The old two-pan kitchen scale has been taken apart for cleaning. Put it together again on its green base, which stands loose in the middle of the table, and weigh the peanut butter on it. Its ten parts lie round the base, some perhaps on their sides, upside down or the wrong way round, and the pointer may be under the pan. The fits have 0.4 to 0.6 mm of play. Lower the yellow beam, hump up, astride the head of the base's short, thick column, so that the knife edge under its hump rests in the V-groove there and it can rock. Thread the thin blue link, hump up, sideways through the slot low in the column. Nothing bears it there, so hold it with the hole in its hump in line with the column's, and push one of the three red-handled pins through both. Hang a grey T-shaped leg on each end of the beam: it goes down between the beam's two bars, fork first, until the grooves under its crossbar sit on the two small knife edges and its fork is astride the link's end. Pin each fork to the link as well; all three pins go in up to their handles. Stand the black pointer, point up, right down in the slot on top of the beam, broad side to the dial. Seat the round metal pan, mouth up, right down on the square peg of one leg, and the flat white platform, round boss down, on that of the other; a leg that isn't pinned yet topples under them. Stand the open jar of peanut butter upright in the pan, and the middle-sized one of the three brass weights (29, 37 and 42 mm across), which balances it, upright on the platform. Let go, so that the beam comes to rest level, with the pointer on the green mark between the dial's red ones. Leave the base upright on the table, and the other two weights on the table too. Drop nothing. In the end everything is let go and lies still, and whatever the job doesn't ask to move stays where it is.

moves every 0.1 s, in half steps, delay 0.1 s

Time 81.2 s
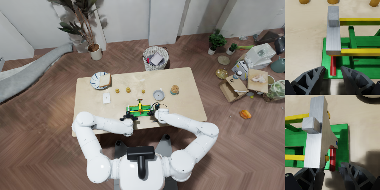C564 R524809359474589539597525507026e605726298 L473810356495577564600500507025e413710309

R505480478497478488518 L460460464496522500500
R505492482497482488509 L451468470496518502500
R503496482497482488500 L449472474496520502500
R501498480495478488500 L445470477496524500500e420470408
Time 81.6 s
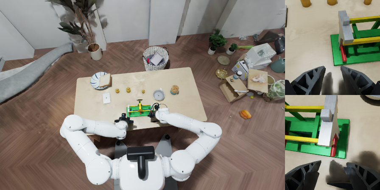C564 R526805354477592532596518520043e606722297 L466803348504579562600501493025e402702300

R499500484495478488500 L441474481496520502500e426480405
R501500486497480488500 L442474497496520500500
R501500484497480486500 L439470513496522500500
R501500486497480488500 L437470521498518502500
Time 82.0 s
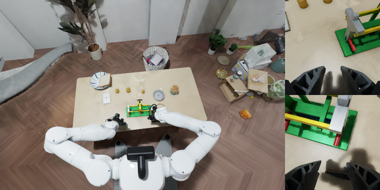C564 R526806350481595525593510534043e605721299 L455798345514581556597500475025e388697282

R497500486497480488500 L440472533498516502500
R501500486497480486500 L442474541498518502500
R499500486495480488500 L440472547498518502500
R501502486495480488500 L440474549498516502500
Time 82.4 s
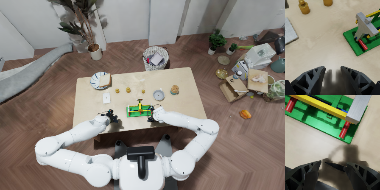C564 R526807345487597519588503548043e603721302 L444793350522583551592500460025e383696269

R501502488497480488500 L442474551498514502500e498500492
R500500490496482490500 L448478544498514502500e500500500
R500500498498488492500 L464484532500508500500
R500500496497482488500e479476525 L483492517
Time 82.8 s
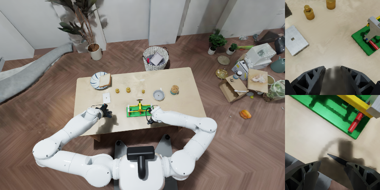C564 R526807342492599513580498559043e600720305 L434789358527585546587499450025e383695267

R501502488493472482500e468468535 L496496508
R502500492495468480500 L500496504
R500502494495470482500 L500496504
R500502494493470482500e446446544 L502496504
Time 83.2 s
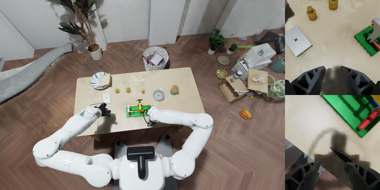C564 R527808339503600508566493574043e593715311 L432789359527585546586499450025e383695268

R500502498493468480500e427414553 L502498504
R507498512497468476500 L500498502
R505498514497468478500
R503498514495468480500e403426530
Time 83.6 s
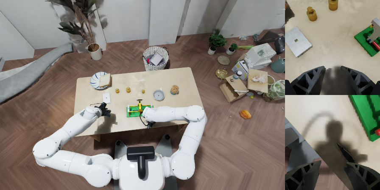C564 R527809337515599502547491588043e580703319 L432788360527585546586500450025e383694268

R505498518495468478500e397432521
R505498524497468478500
R503500520497468480500
R501500518495468480500e410472502
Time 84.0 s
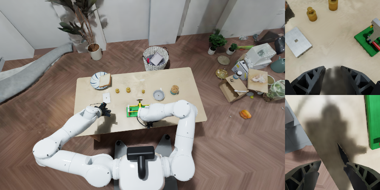C564 R527810338528596502523491597043e561692323 L432788360527585546586500450025e383694268

R501500518495468480500e406476498
R501500522495468480500
R499502520495468480500
R497502518495468480500
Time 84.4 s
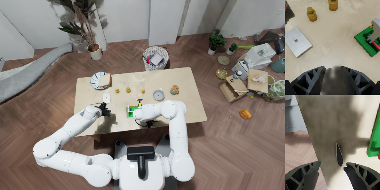C564 R528810341541591504499496600043e544688323 L432788360527585546586500450025e383694268

R497504514493468480500e401490475
R497502512497482488500e429490479
R501494516504492494500
R500496508
